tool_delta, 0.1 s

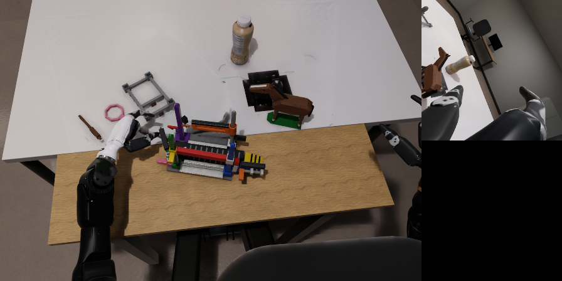R 380 556 339, -59 1 81, 36 -89 27, 72, tips -1 73 174, -2 158 178, -14 100 120, -32 100 120, -50 102 118. L -157 777 434, 84 39 37, -30 -23 92, 44, tips -2 93 167, -6 151 175, 7 102 116, 26 106 115, 44 111 111. Camera 872, 0 90 45, 100 0 0

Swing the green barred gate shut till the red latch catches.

R500500500500500500504t500501500i500499500r500500500 L496501507500500500506t500500500i500500500
